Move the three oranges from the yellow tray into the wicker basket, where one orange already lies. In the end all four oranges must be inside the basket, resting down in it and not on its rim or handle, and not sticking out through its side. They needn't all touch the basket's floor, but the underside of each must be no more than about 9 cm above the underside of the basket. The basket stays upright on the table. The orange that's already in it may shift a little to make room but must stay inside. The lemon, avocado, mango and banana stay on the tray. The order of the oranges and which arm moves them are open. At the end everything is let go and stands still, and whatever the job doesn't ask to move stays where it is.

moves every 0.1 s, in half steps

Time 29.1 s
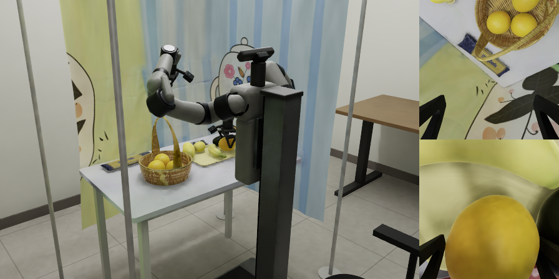C520 R527700767500600499467501594085e597612737 L455605688479594525485523404089e461591590

R499502502500498500488
R499500502502498501488
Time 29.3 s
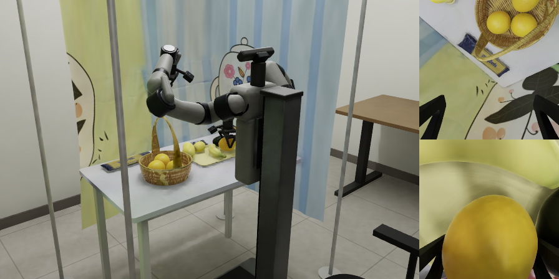C520 R527700767500600499467501594079e597612737 L455605688479594525485523404089e461591590

R497498503502498501488
R499500502500498500488
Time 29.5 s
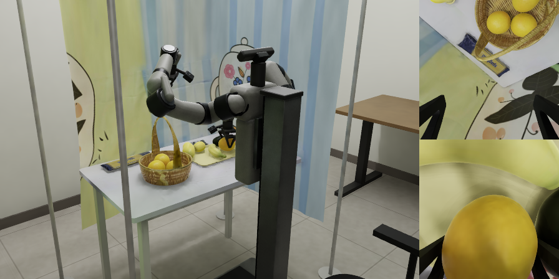C520 R527700767500600499467501594075e597612737 L455605688479594525485523404089e461591590

R500502500500498500488
R500500500500498500494
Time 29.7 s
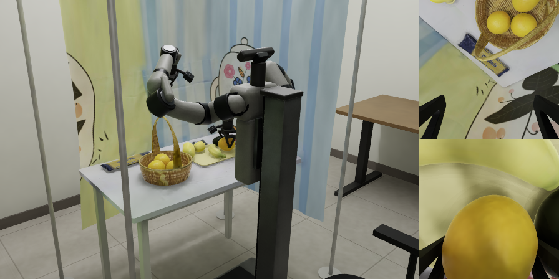C520 R526700768499600499466500594075e597612737 L455605688479594525485523404089e461591590

R501500498500498500494
R501500498500500500494
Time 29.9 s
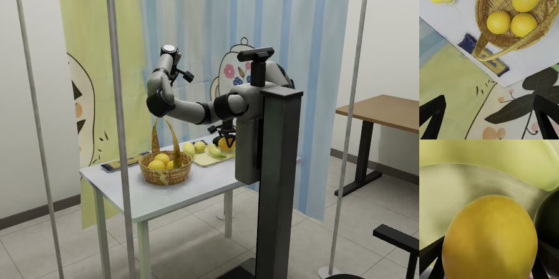C520 R526700768499600499466500594075e597612737 L455605688479594525485523404089e461591590

R501502498500500500504
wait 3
R501484498
R500468497
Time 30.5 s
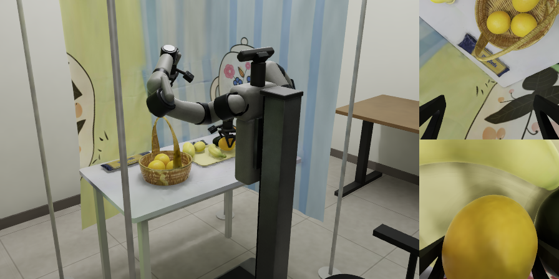C520 R527699767499600500465500594075e597611737 L455605688479594525485523404089e461591590

R486438486499498502500
R472414474497494503500
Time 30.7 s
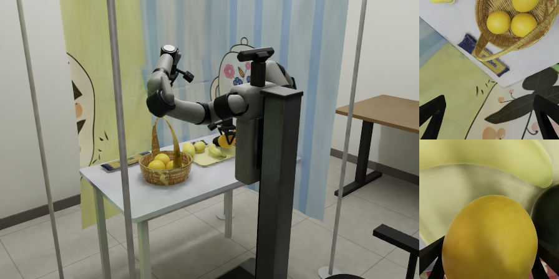C520 R525692766499600499464500593075e598608737 L455605688479594525485523404089e461591590

R447408445495488506500
R434416426494486508500
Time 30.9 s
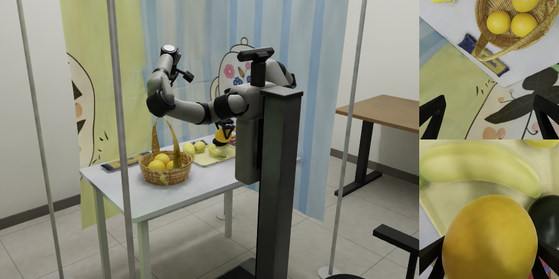C520 R522685763497600499462500592075e598605737 L455605688479594525485523404089e461591590

R419436403489482509500
R409450394488480511500
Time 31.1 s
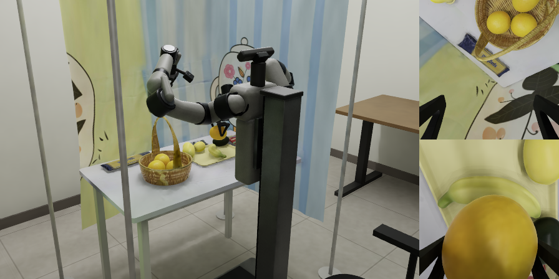C520 R514679754494600496456501590075e595603738 L455605688479594525485523404089e461591590

R407466387488478511500
R405474386490478512500
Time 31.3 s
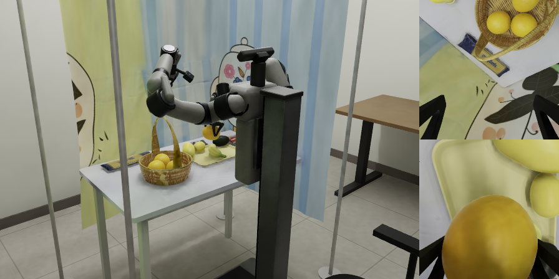C520 R503675741489599491448502586075e588605739 L455605688479594525485523404089e461591590

R403482382488478514500
R403486382488478514500
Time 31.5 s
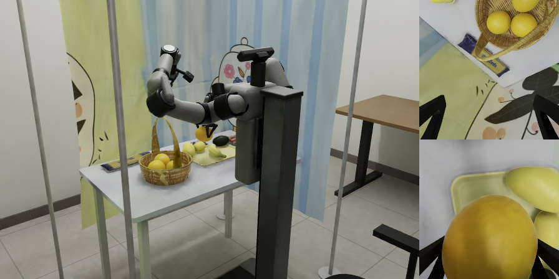C520 R493673730485598486442503581075e581608739 L455605688479594525485523404089e461591590

R405494383490480512500
R406502385489480509500
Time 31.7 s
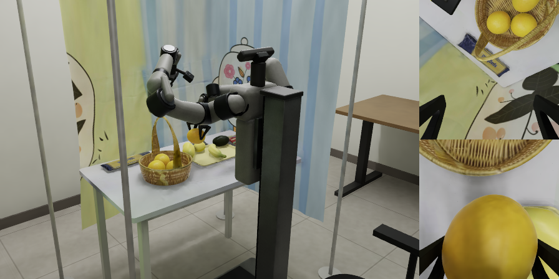C520 R483672718483597481436504576075e573612738 L455605688479594525485523404089e461591590

R416508401492484509500
R423506414495486509500
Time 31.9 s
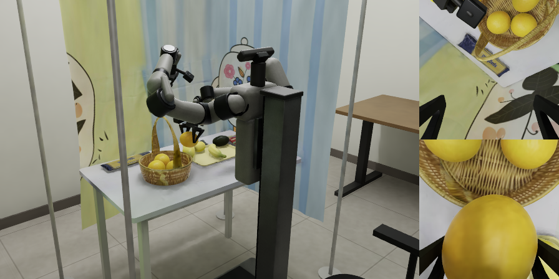C520 R475673709481595477431503573075e566616736 L455605688479594525485523404089e461591590

R448506438496490505500
R465506458
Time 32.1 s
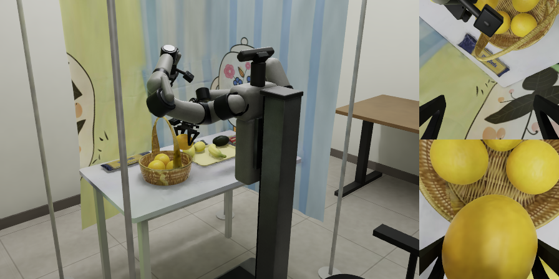C520 R471673703480595475429504570075e561618734 L455605688479594525485523404089e461591590

R481502482
R494504495
